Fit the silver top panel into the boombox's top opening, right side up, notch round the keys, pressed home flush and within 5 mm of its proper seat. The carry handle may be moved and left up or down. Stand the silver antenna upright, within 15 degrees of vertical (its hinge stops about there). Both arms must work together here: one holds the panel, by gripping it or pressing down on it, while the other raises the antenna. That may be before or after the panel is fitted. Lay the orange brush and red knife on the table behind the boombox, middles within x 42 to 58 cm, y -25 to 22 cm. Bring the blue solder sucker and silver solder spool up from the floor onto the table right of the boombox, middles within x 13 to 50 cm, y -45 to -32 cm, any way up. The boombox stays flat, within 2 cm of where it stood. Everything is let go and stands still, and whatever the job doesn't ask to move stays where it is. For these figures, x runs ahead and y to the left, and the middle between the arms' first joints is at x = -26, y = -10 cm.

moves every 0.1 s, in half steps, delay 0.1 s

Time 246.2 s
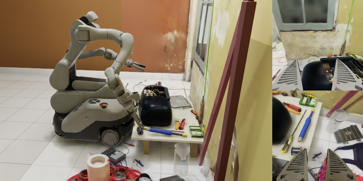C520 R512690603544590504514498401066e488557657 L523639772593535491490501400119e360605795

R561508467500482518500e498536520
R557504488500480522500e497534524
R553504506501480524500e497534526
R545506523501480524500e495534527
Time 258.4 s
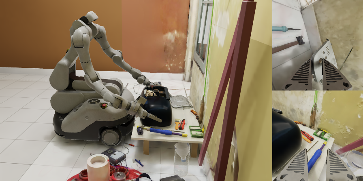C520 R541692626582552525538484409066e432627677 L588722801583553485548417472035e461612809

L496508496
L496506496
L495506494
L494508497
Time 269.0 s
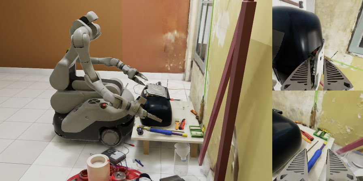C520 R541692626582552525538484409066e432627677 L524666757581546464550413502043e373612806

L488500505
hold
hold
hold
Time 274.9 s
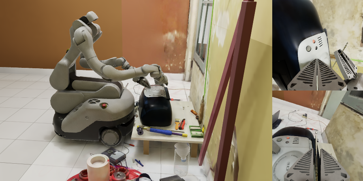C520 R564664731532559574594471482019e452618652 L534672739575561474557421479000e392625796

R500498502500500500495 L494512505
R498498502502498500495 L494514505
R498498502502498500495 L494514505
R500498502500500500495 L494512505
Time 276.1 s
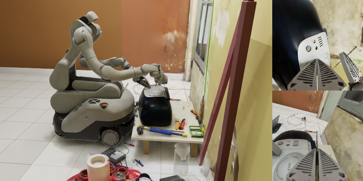C520 R564657727533553578594476476006e450618650 L534672739575561474557421479000e392625796

R495456450519510508500 L494514505
R494460446519508510500 L494514505
R494466442519508510500 L494514505
R494472440519508510500e488496463 L494514505
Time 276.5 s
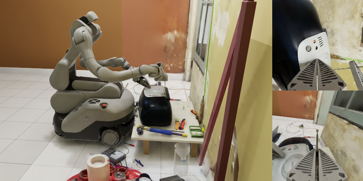C520 R563648716536544582593486467006e448618645 L534672739575561474557421479000e392625796

R493480438519508510500e488494461 L492514505
R496486428517508510500 L492514505
R497492456511504507500 L494514505
R500496484 L494514505
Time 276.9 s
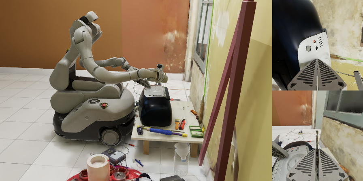C520 R562646706536538585592496462006e446618640 L534672739575561474557421479000e392625796

R502496498 L494514505
R502496498 L494514505
R500494500 L494514505
R500494500 L494514505
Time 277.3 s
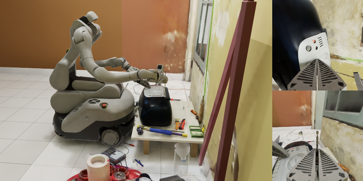C520 R562646705536537585592496462006e446618639 L534672739575561474557421479000e392625796

R500494500 L494514505
R502494500 L494514505
R502494500 L494514505
R500496500 L494514505
R500496500 L494514505
R502494500 L494514505
R502494500 L494514505
R500496500500500500537 L494514505
R500494500500500498537 L494514505
R502494500500500498522 L494512505
R502498498 L494512505
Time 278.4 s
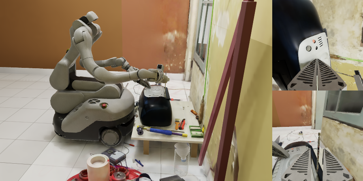C520 R562645706536537585593496462041e445618639 L534672739575561474557421479000e392625796

R488486465 L495514507
R475472434 L495514507
R461466420e465484431 L495512509
R453466420e458480424 L495512511
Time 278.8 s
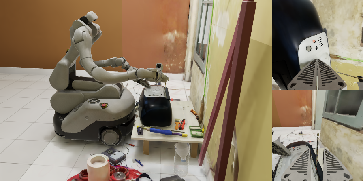C520 R558639696537536586593496462041e441616633 L534672739575561474557421479000e392625796

R447466415 L495512511
R441460420 L495512511
R459480454 L495512511
R482500486e486490479 L495512509
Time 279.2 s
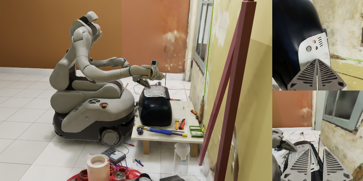C520 R549632682537537585592495462041e434613622 L534672739574561474557421478000e392625797

R496502500e497494490 L495512509
L495512507
R500496500 L495512507
R500496502 L495512507
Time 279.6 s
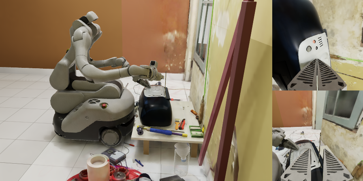C520 R548633682537537585592496462041e433613620 L534672740574561474557421478000e392625797

R500496502 L495512507
R500496502 L495512507
R500496502 L495512507
R500496502 L495512507
L495512507
L495512507
L495512507
L495512507
L496508504
L498502502
L498488502
L498476504
L495456513500498498514
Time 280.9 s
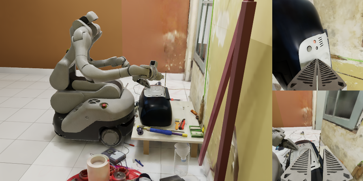C520 R548633682537537585592496462041e433613620 L533671740573563474559422477000e391625797

L490446521500498498507
L484444538500498500519
L483442550500500500513
L484442554502502500525
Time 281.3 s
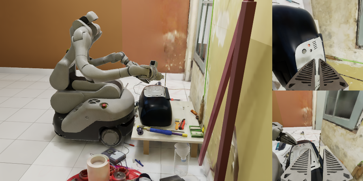C520 R548633682537537585592496462041e433613620 L531659748574562475558422479018e390623800

L484444554502502500518e496476555
L491468531500500500510e500482542
L495492511
hold
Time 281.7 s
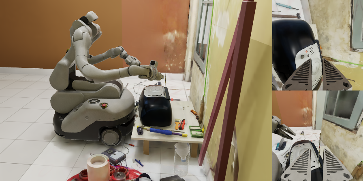C520 R548633682537537585592496462041e433613620 L529652755574562475558422478034e388620807

hold
hold
hold
hold
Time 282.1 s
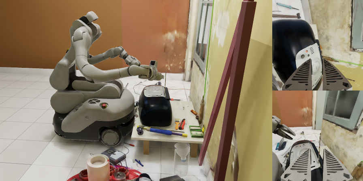C520 R548633682537537585592496462041e433613620 L529652754574562475558422478034e388620807

hold
hold
hold
hold
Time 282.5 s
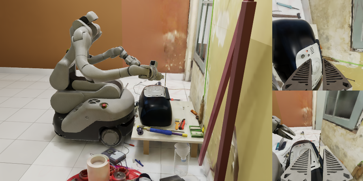C520 R548633682537537585592496462041e433613620 L529652754574562475558422479034e388620807

hold
hold
hold
hold
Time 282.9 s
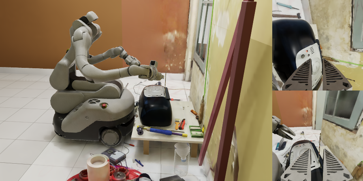C520 R548633682537537585592496462041e433613620 L529652754574562475558422479034e388620807

done
